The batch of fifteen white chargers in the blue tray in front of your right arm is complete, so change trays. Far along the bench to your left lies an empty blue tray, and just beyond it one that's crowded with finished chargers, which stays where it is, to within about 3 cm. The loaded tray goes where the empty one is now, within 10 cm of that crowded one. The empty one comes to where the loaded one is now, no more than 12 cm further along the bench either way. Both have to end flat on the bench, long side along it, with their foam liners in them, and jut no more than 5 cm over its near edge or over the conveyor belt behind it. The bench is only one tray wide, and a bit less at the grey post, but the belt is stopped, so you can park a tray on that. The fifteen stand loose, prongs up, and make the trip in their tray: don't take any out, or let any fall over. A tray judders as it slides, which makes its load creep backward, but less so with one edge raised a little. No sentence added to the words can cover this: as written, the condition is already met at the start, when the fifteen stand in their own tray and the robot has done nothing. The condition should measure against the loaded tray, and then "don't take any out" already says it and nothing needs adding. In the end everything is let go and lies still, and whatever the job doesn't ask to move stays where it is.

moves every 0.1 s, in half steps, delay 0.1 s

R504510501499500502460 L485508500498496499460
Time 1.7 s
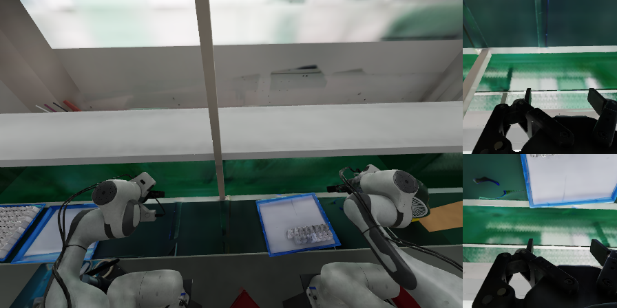C546 R623687367498588548400500494087e614643217 L403686361496587549400497496087e423644211

R507522504497498503460 L468514501496492499460
R511532505496498505460 L443526502495486496460
R514538508496498505460 L422536503493482496460
R514538510496496505461 L417536506495482496460
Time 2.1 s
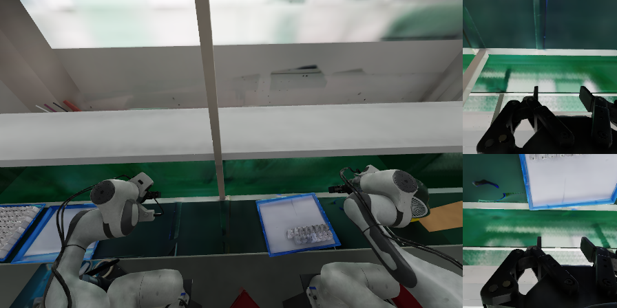C546 R624690367496589545400498495053e615642218 L398689360495588547400499491057e425642213

R514538510496496505471 L412538509494482498467
R515538511498496506481 L409540510492482498476
R515540513498494506491 L405540509492482498485
R511532512499494504500 L424530510494486500494
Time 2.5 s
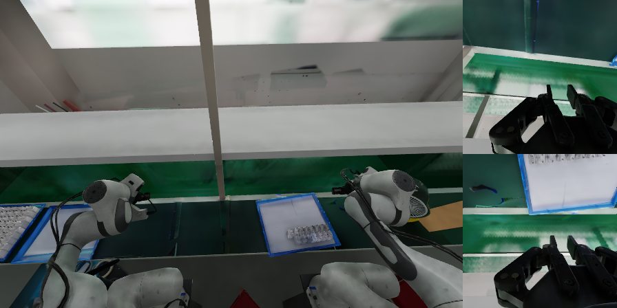C546 R627695368494590543400496495024e616639221 L386696360493590543402501481024e427637218

R509532511499494504500 L421526512494486500500
R509534511498496506500 L417524512494484500500
R509538511500496506500 L407528511492482498500
R507530511500496506500 L422522510492486500500
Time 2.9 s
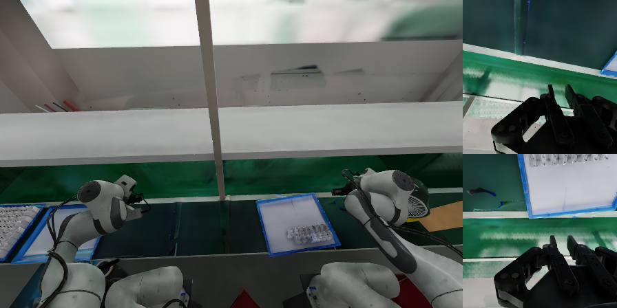C546 R628699368492591541400494494024e617637223 L377701361491591540404502474024e427632224

R507532511500494506500 L417524510492486500500
R507532511500494506500 L412526513492484500500
R509536513500494508500 L402530512492482500500
R505530512500494506500 L419524511494484500500
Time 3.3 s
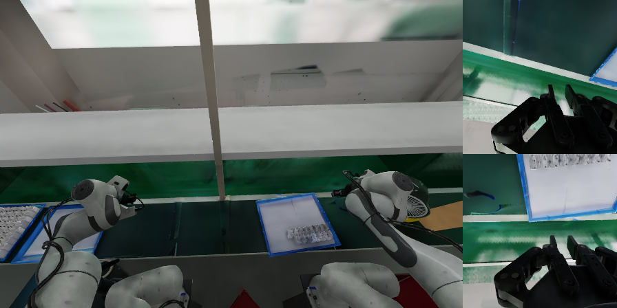C546 R631705369489592539401491493024e618634226 L365706361490593535407503464024e425626233

R505532512498496506500 L417526512492484500500
R505534512498496506500 L413528511492484500500
R507536512500496508500 L403532510492480498500
R507530512500496506500 L417526510492484500500
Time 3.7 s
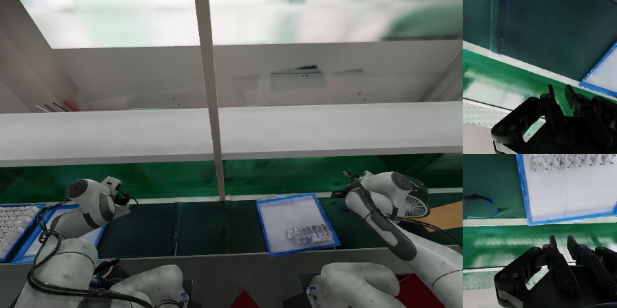C546 R632710370487592536401489493024e620632230 L354711361489594531410503457024e422622242

R507532512500494506500 L415528510492482498500
R507534512500494506500 L414528509494482498500
R509536513500494508500 L403532508495478496500
R507530512500496508500 L422524508495482496500
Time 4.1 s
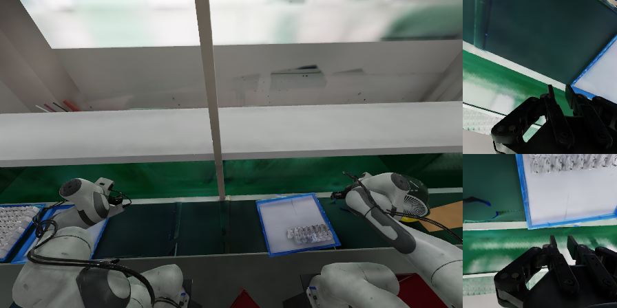C546 R634715371484593534401486492024e622629234 L342717361487595527414503450024e418619252

R507530512500496506500 L420526507495480494500
R509530513498496506500 L417528506497480495500
R510532516498496508500 L407532503497478495500
R510526516500496506500 L424526504499482496500
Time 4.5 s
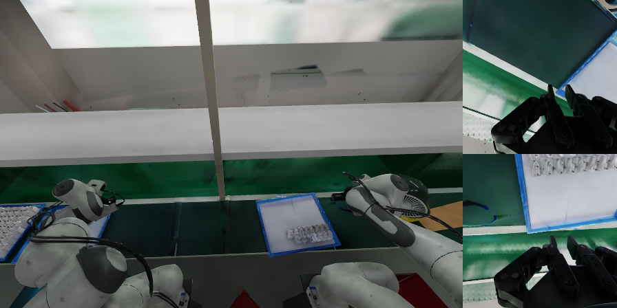C546 R635720371481593532402483491024e624627238 L332721359487596523419504441024e414617261

R512526516500496506500 L422528503499484496500
R514528517498496506500 L418530500499484496500
R514530517498496506500 L409532495499482496500
R514524517498496506500 L423526500499486496500
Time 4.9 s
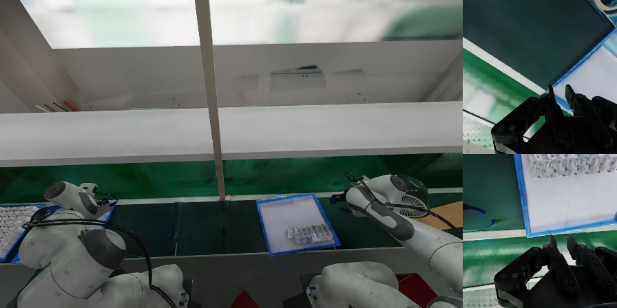C546 R636724372478593530402480490024e626625243 L321727357488597521426505433024e410617270

R513526519498498506500 L421526497501486496500
R515528519500498506500 L418528496501484496500
R515532519498496506500 L409532489502482494500
R514526517 L423526491501486496500
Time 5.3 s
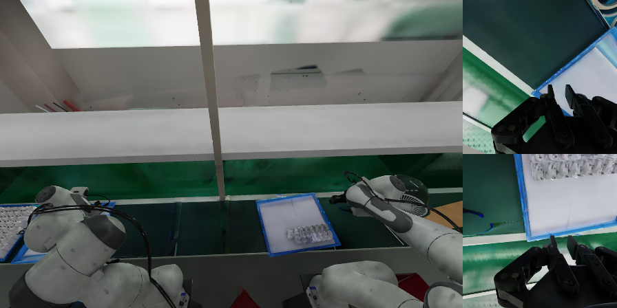C546 R638729373475593528403477490024e628623248 L311732355490597520432508427024e405618279

R516526517499496504500 L420528488501486496500
R515528519499498504500 L419528486501484496500
R517532520498498506500 L410532479502482494500
R516526517 L426526482502486494500
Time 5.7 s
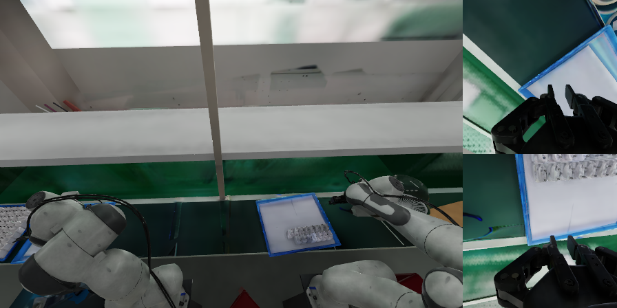C546 R639733374473593525404475490024e629621254 L300736351490597520440510421024e401620288

R518528518499496504500 L427526480502486494500
R518530518499496504500 L427528478505486491500
R518534518498496506500 L420530474507484490500
R516528517 L436522478505488491500
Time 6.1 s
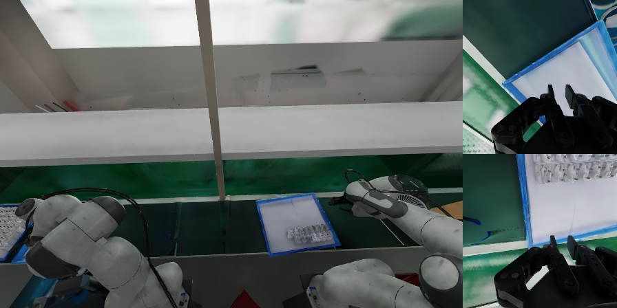C546 R641738374470593523405472489024e631620260 L290741346490597521448513416024e396624296

R518528518499498504500 L434524478505488491500
R519530518 L433526480507486492500
R519534518499498504500 L426530475509484490500
R518528516 L439524481509488492500
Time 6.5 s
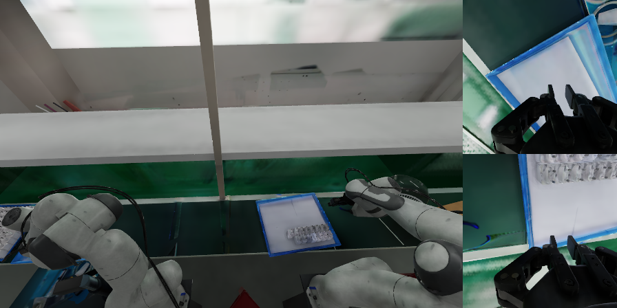C546 R642742375468592521405469490024e632619266 L281745341491597522455516412024e390627300

R520530517499496504500 L438526477509488490500
R520530517499496504500 L436526476511488491500
R522534517497496503500 L427528472514486490500
R519528514 L439524479513490491500
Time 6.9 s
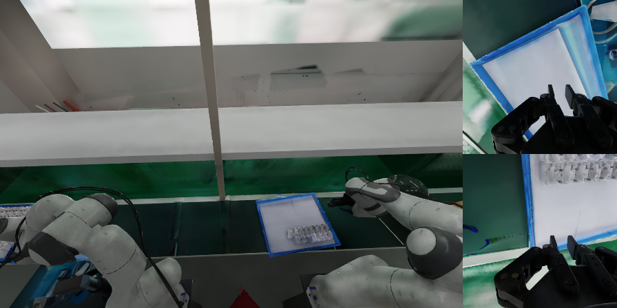C546 R644747376465591519407466489024e632618275 L271750333492597525465520409024e382633303

R519530514497496503500 L436526476513488491500
R517530513497496503500 L434526476513486491500
R519534512496496505500 L427528472515486492500
R517526512495496503500 L439522479512490493500
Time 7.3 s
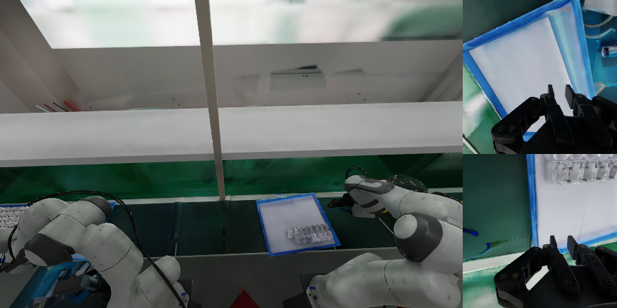C546 R645752377462591518407464489024e629618284 L263754327493596528474526407024e374638304

R519528512495496503500 L436524478512488493500
R519530514495496503500 L432526477513486491500
R521534513494496505500 L425530473516484490500
R522530511495496503500 L437524479513488491500
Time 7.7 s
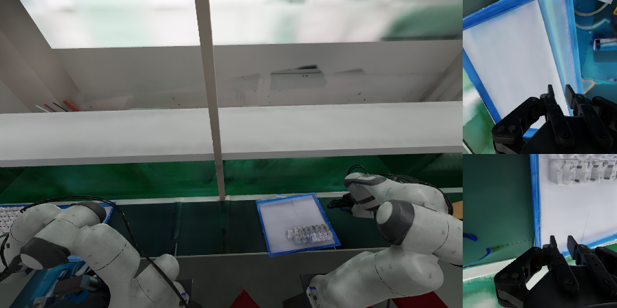C546 R647756378459590516409461490024e624619295 L254759320493595532482530406024e367645302

R524532511496494501500 L434526476513486491500
R524532511495494503500 L430526477515484492500
R523534513495496503500 L423528472516480490500
R522528511 L435524480513484491500
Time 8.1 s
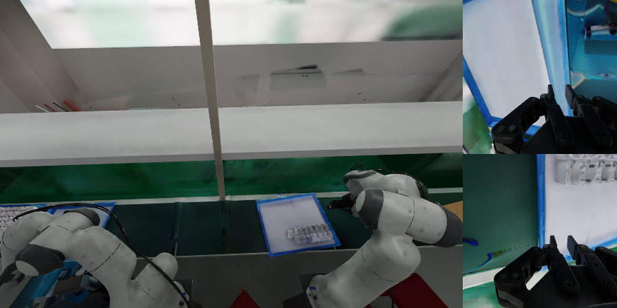C546 R648761379458590513409459489024e618621305 L247762314493593535489534407024e360651300

R519528512497496503500 L437524481513486491500
R515524511499496504500 L443520489512486493500
R513522512498496506500 L446518492512486493500
R513518512 L452514494512488493500
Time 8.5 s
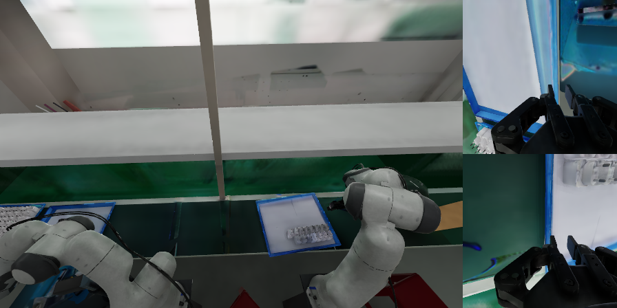C546 R650765379457590510410458490024e615624314 L239766308492592538497537407024e353659296

R511516512 L457512495512490493500
R509510511 L466506500510494495500
R507510511 L472504504510494495500
R505508510503498505500 L475502507509494497500
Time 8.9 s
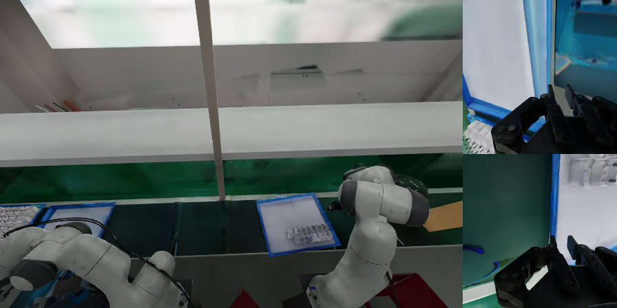C546 R652768380457590508410458490024e614627319 L233769304492592540502540408024e349664293

R505508510502498507500 L477502508509494497500
R505508510 L477502506509496497500
R507510511 L480502504510496495500
R507508512 L482500505510496495500
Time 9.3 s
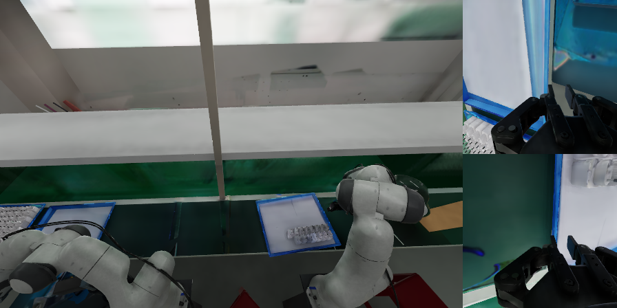C546 R652769380455589507411456489024e613629322 L231770303492591541504541409024e348667292

R503506511 L485498508507496496500
R503502509 L488496511507498496500
R502498509 L491496516507498498500
R502496509 L493494517507498498500
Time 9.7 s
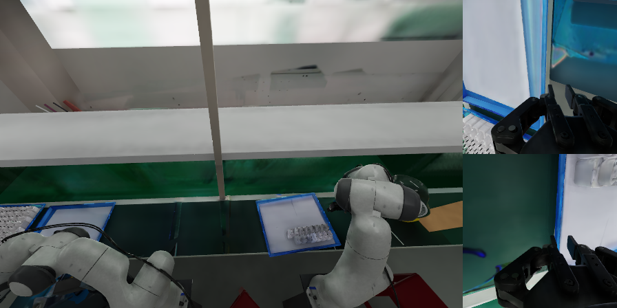C546 R653771380456589507411456489024e613630323 L230771302492591541505541409024e347669291

R500496508 L495494515507498498500
R500496506 L496494513507498498500
R501498504 L497496511505500497500
L498498506
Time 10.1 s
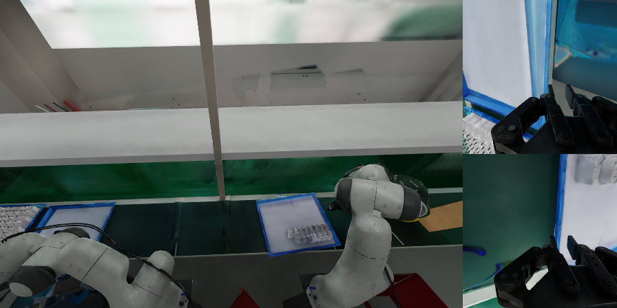C546 R653770381454589508411455489024e614630324 L229770304492590542506543410024e346669290

hold
hold
hold
hold
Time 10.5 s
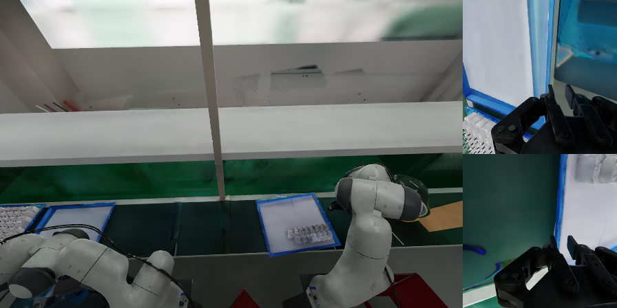C546 R653770381454588508411455488024e614630324 L229770304493590543506544410024e346670290

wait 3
R495508503 L493502508
R492518506 L488506519500502500500
R491528510 L487516523
R491538508 L487526521
R494540506 L490534518
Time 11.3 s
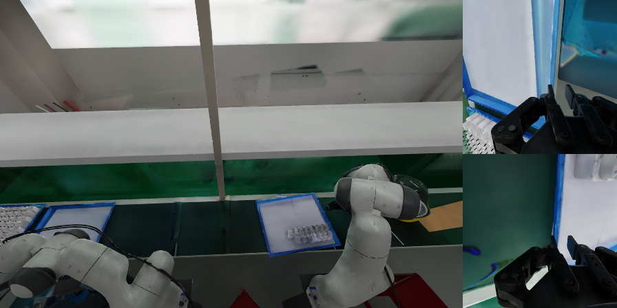C546 R651772383453588509412454488024e614631325 L228771308493590544505544410024e345672290

R494538505 L492538514
R494534505 L490534514
R494532505 L488530513
R495528503 L485526514
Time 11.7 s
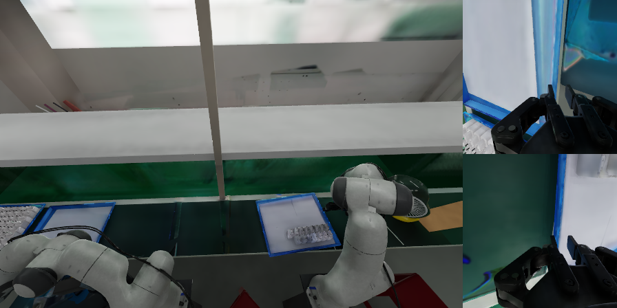C546 R648776383452587508412453488024e613633328 L229776310495590544505544411024e344676291

R498528501 L485524514
R500524500 L483522514
R500522500 L484522512
R504516499 L483518509
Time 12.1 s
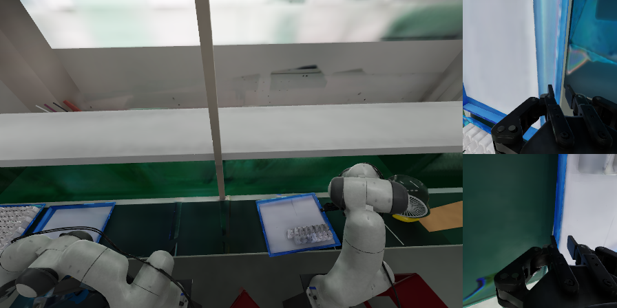C546 R646779384452587508412453488024e612635330 L229779313496589544505545411024e344678291

R507512498 L483516507498498506500
R509508498 L484512504498498506500
R511508499 L485508500498498506500
R511508499 L486506498498498506500
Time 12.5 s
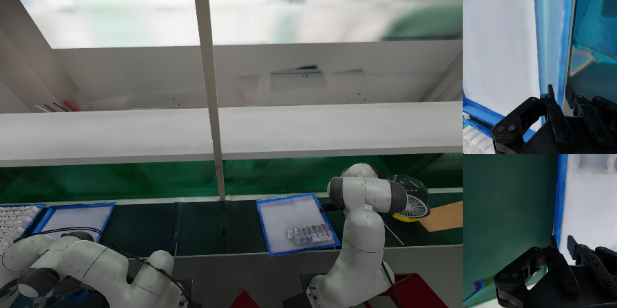C546 R645780384452587508412453488024e612635330 L228781314496589545505545411024e343680291

R511508499 L486504498498498506500
R507506498499500496476 L486502498498498506476
R503504497499500498476 L486504498498498506476
R501502498498500499480 L490504497499498504478
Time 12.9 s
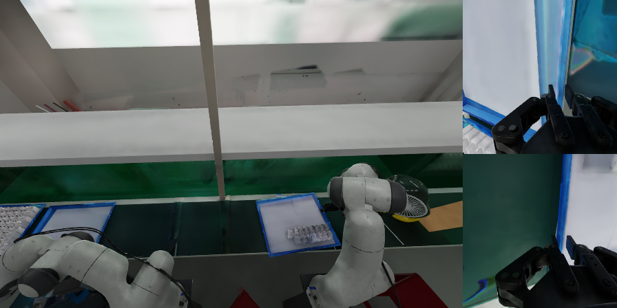C546 R647780384454588508412455488010e612635330 L227781314495590544505545411012e343681291

R501502498498500499490 L494504498499498502487
R497500497498500501493 L496502499499500502493
R499500498498500501493 L496502499499500502493
R499500498498500501493 L496502499499500502493
L496502499
L496502499
L496502499
L496502499
R497490497 L496492499
R497480497498500506493 L496482499498500501493
R497470497498500508493 L496472499
R497460497497500510493 L496462499496500501493
R497460497497500510493 L497464497
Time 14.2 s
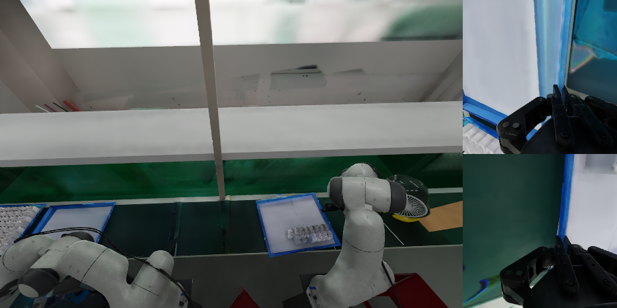C546 R647781384454588508411455488007e612635330 L226781314494589544504545411007e343681291

R496460499497500510493 L501468496
R493462502499500510493 L504472493
R493462502499500510493 L507476492
R493462504500500508493 L507476492
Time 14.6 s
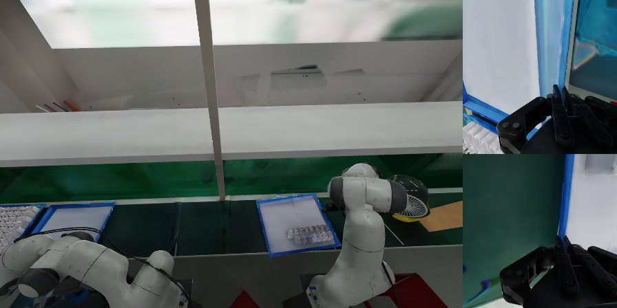C546 R647780383453588507412454488007e613635330 L226779315493589544504545411007e343680291

R493462504500500508493 L507476492
R493466504500502508493 L507478492
R494472505500502506493 L509484492
R495480503 L510494495
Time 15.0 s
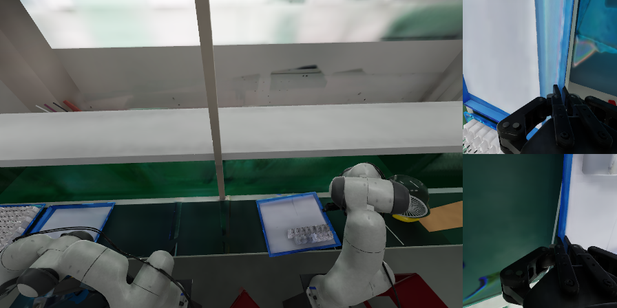C546 R647777383451587506413452487007e613634329 L225776314493590543504543410007e344679291

R497490503 L514502496
R498498501 L513506498
L511506499
R500504500 L510506501
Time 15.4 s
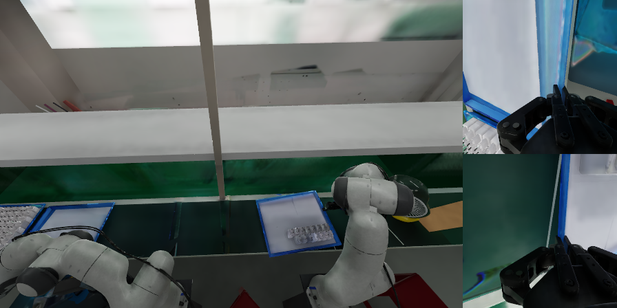C546 R647775384450586507414451487007e614633328 L226776313493590542505543410007e344678291

R500504500 L508504502
R500504500 L505502504
R500504500 L503500505
R500504500
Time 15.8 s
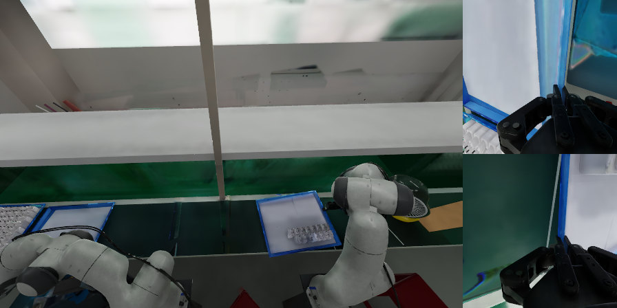C546 R647775384450586507414451488007e614633328 L227777313494590542506543410007e344678292

R500504500
R500504500
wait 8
R499512502501500496493
R499520502502500494493
R499530502500500492493
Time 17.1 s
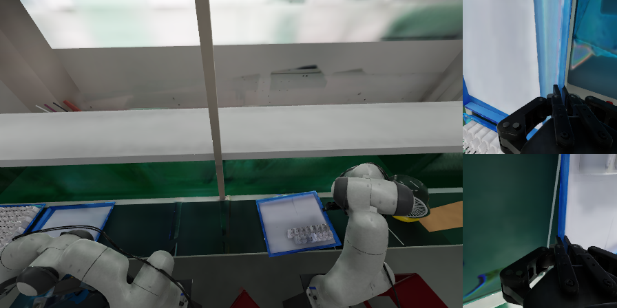C546 R647776383450586508413451490007e614633328 L227776314494590542505542410007e344678292

R498534499501498490493
R499528498500496492493
R499520496502494494493
R499512496501494496517
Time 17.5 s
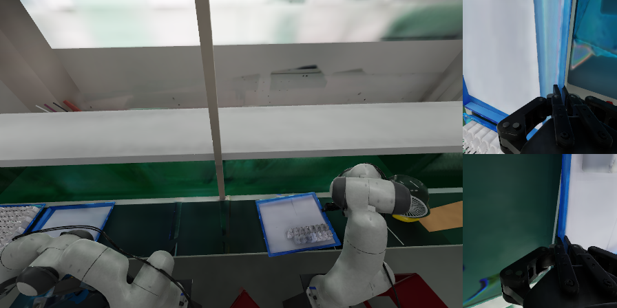C546 R646779384453588509412454491007e613634329 L227776314494590542505542410007e344678292

R499508496501494498517
R499508496501492498517
R500508494501492498507
R500508492501492498500
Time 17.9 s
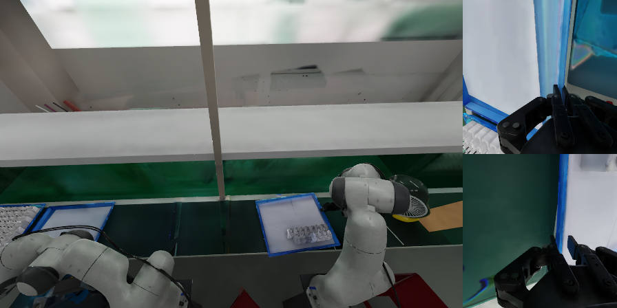C546 R646779384453588509412454491024e613634329 L227776314494590542505542410007e344678292

R502508492499494498500
R502508492
R502508492
R502508492
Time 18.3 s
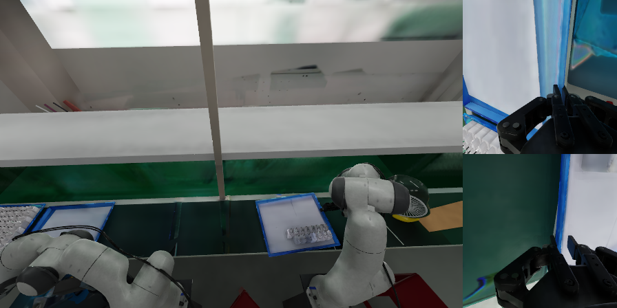C546 R646779384453588509412454489024e613634329 L227776314494590542505542410007e344678292

R504508493
R504506493
R508500481494496498500
R511494472490494497500
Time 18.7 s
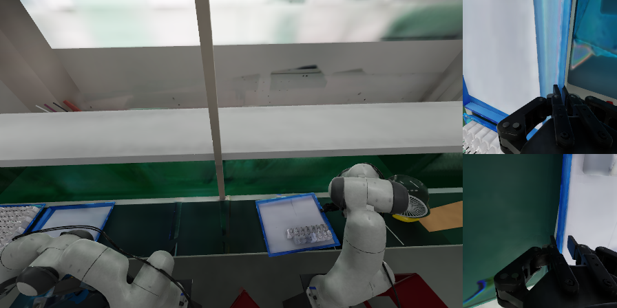C546 R646780383454588507412455488024e613635330 L227776314494590542505542410007e344678292

R512492460486494498500
R513490452482494499500
R508488446479494500500
R502488444477494499500
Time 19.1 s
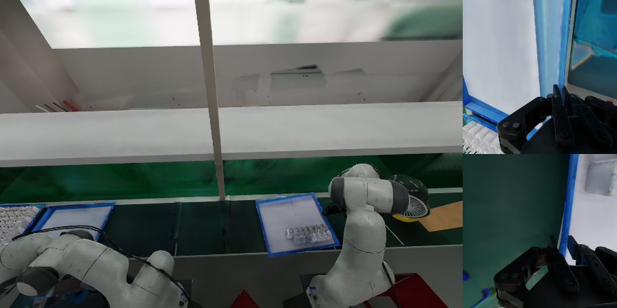C546 R649781377456590499411456486024e613634330 L227776314494590542505543410007e344678292

R500488444477496501500
R498488445477496501500
R497490453480498502500
R497492461483500501500
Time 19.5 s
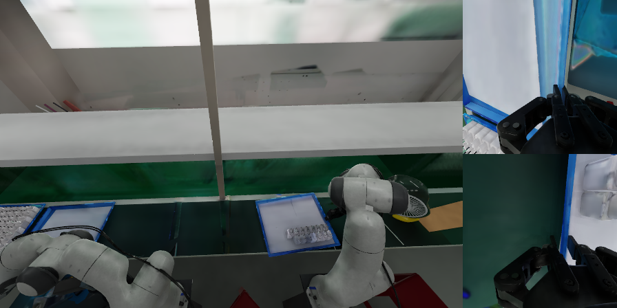C546 R650781369458590487411456485024e612634329 L227776314494590542505543410007e344678292

R495496467487502502500
R494498471487502500500
R496498478491504502500
R496496486493504502500
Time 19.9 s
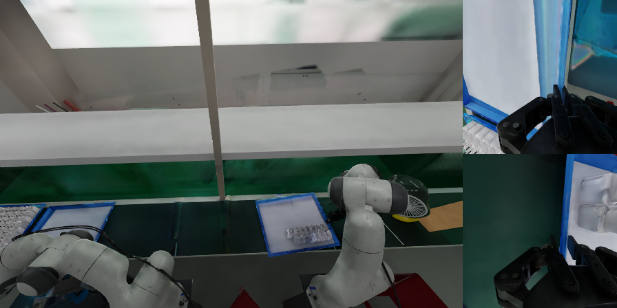C546 R649781364459589482411456485024e612634329 L227776314494590542505543410007e344678292

R498492493493506502500
R499492496495506503500
R499490498495506503475
R499490498495506503475
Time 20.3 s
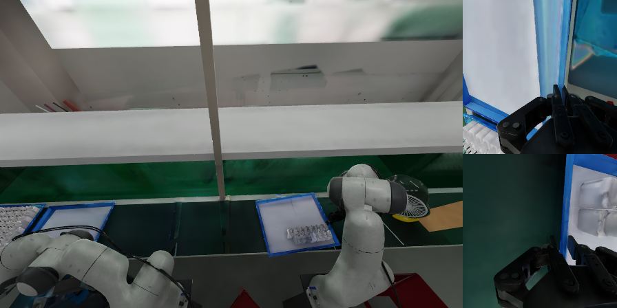C546 R649782363459589481411456486021e611635330 L227776314494590542504543410007e344678292

R499490498496504501479
R499492502498502501489
R503494503500502500493
R503496503500502500493
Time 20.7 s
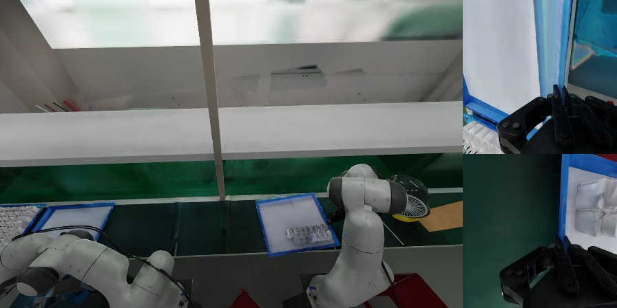C546 R649781363458588480412455488007e611635330 L227776314494590542504543410007e344678292

R503496503500502500493
R503496505
R503496505
R503496505
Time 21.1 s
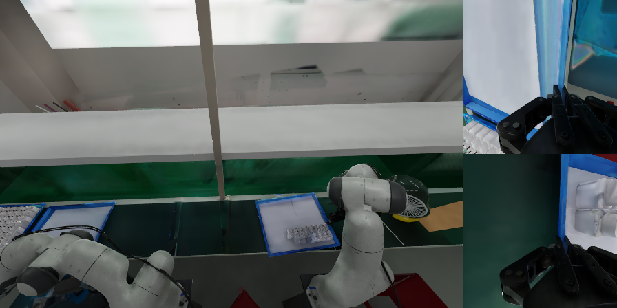C546 R649781363458588479411455488007e611635330 L227776314494590542504543410007e344678292

R503496505
R503486505501500502493
R501476504501500504493
R499468504500500508493
R497462503502500509493
R494468505502500507493
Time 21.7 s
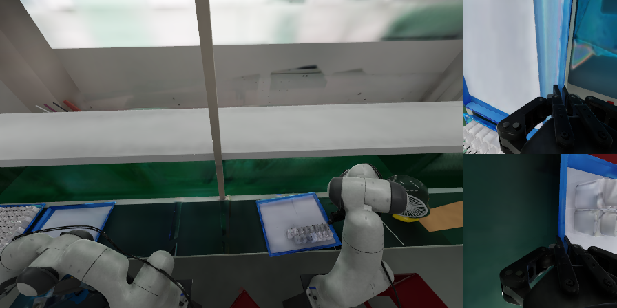C546 R650779363456587478412453489007e612634329 L227776314494590542504543410007e344678292

R493476504505500506493
R491482503505500506493
R489486503505500506493
R489486503505500506493
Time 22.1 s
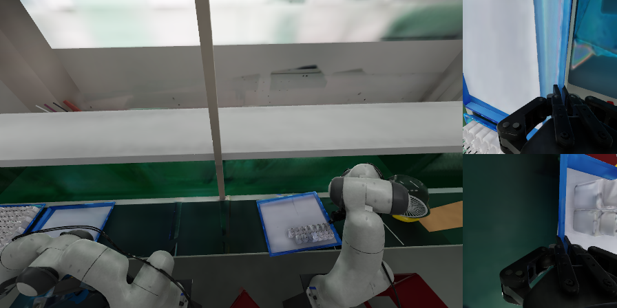C546 R650777363456587478412453489007e612634329 L227776314494590542504543410007e344678292

R489486503505500506493
R489486503505500506493
R491490503505500506493
R491494502
R492498500
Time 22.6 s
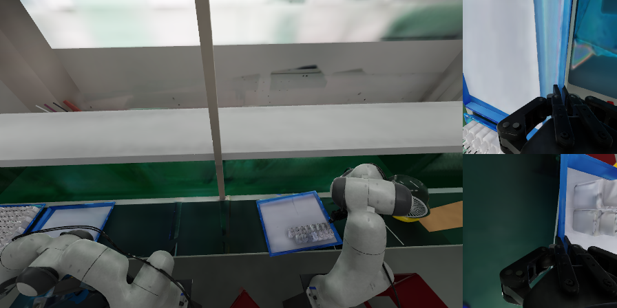C546 R650776363455587479413452489007e613633328 L227776314494590543505543410007e344678292

R492502498
R492506498
R492506498
R494506498
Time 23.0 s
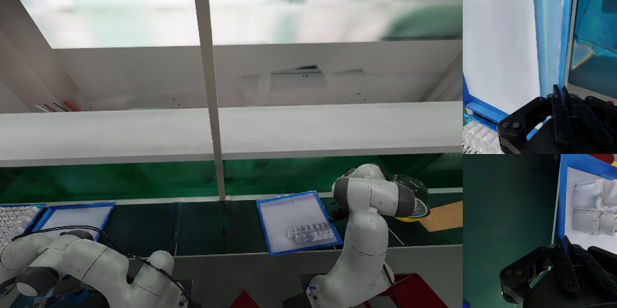C546 R650775363453586480414451489007e614632327 L227776314494590543505543410007e344678292

R496506499
R498506499
R501504498
R502504499
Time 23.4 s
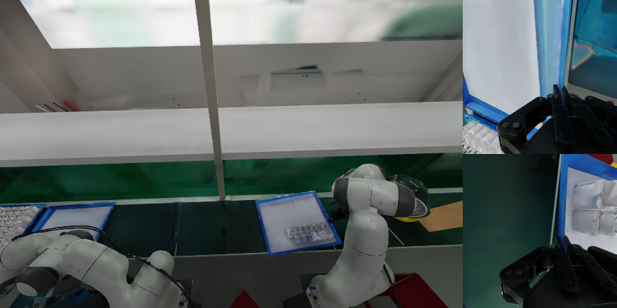C546 R649775363453586479414450488007e614632327 L227776314494590543505543410007e344678292

R504504499
R504504501
R504504501
R492502500 L508502509
R482500499501502498493 L515502519
R456494493501504498493 L531502541
R433488492501506498493 L550502563
